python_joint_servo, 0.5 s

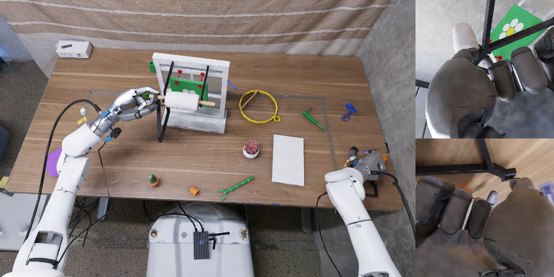R joints -70 -48 2 -101 26 -56 -45, 484 -618 37, 63 -8 -77, 13 99 0, 29, tips -35 -147 232, -32 -181 233, -14 -149 135, 6 -152 126, 27 -155 120. L joints 49 30 7 -83 -22 -28 -38, 535 119 275, -13 -99 0, 99 -13 -3, 11, tips -36 156 227, -37 172 227, -9 138 133, 10 140 129, 36 142 125. Camera 72 -47 947, 45 1 -89, 2 -100 0
right.servo_j([-1.220, -0.839, 0.036, -1.765, 0.461, -0.980, -0.778])
right.gripper.move(0.029)
right.move_thumb(-0.035, -0.147, 0.232)
right.move_index(-0.032, -0.181, 0.233)
right.move_middle(-0.014, -0.149, 0.135)
right.move_ring(0.006, -0.152, 0.126)
right.move_little(0.027, -0.155, 0.120)
left.servo_j([0.863, 0.518, 0.130, -1.447, -0.391, -0.483, -0.668])
left.gripper.move(0.011)
left.move_thumb(-0.036, 0.156, 0.227)
left.move_index(-0.037, 0.172, 0.227)
left.move_middle(-0.009, 0.138, 0.133)
left.move_ring(0.010, 0.140, 0.129)
left.move_little(0.036, 0.142, 0.125)

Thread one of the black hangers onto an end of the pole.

right.gripper.move(0.028)
left.servo_j([0.870, 0.507, 0.145, -1.470, -0.370, -0.474, -0.643])
left.gripper.move(0.000)
